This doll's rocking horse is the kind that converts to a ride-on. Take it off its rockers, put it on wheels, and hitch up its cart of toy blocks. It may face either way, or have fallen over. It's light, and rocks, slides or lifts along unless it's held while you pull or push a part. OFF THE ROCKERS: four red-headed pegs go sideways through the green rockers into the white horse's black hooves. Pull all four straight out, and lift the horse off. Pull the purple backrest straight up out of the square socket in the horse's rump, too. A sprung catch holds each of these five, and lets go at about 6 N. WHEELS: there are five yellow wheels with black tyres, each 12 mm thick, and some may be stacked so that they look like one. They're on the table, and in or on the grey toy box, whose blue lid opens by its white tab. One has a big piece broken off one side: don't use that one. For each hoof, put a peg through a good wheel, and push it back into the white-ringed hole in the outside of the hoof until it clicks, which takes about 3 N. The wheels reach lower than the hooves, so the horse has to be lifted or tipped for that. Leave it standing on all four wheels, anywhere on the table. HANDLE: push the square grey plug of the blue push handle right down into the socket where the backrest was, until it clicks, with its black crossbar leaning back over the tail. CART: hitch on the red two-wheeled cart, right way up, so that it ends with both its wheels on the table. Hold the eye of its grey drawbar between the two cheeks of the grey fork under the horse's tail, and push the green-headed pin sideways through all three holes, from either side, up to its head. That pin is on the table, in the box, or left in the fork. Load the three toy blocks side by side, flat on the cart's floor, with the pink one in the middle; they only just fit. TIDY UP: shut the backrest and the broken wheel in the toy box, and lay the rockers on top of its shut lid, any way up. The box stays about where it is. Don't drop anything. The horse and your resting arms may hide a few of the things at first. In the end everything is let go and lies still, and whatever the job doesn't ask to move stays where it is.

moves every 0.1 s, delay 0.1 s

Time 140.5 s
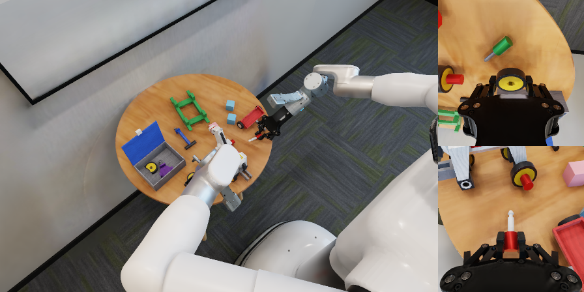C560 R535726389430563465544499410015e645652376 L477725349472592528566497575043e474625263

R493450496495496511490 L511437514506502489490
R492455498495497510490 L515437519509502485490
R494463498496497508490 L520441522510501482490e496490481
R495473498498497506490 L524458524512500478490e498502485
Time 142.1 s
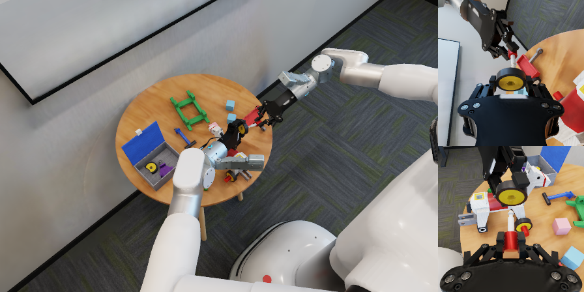C560 R532703387424546455551500414015e648649377 L518699380553537576499410544043e477641256

L502502501e503507499
Le502505498
hold
hold
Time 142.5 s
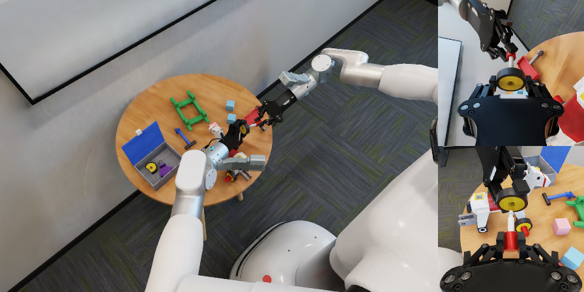C560 R532703387424546455551501414016e648649377 L519700381553535577497410543043e478644257

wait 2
R497499499
R495498498
R493497497
R495498499
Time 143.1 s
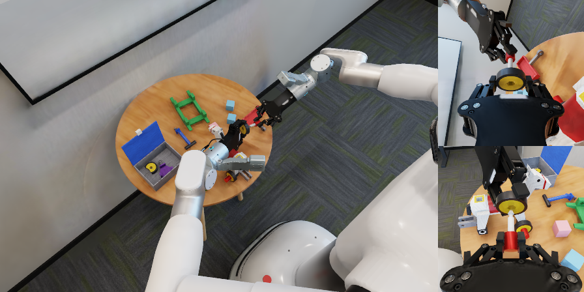C560 R530702386424546455551500414016e648649377 L519700381553535577497410544043e478644257

R495499498
R495500497
R495500497
R495499496
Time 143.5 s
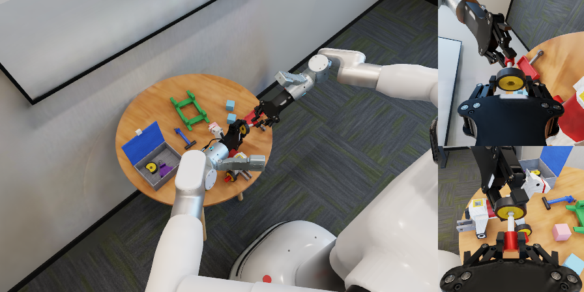C560 R529702385424546455551500414016e646649378 L519700381553535577497410543043e478644257

R493498496
R493498496
R494498496
R494498496
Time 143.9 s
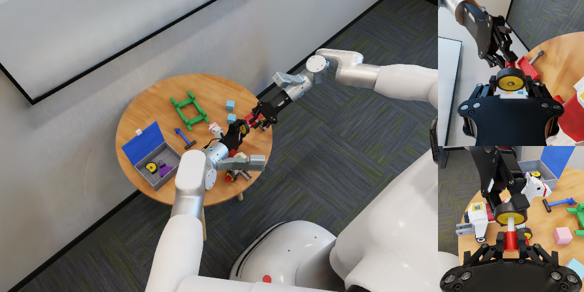C560 R526701384424546455551500414016e645650378 L519700381553535577497410543043e478644257

R494498496
R494498496
R493498496
R494499496
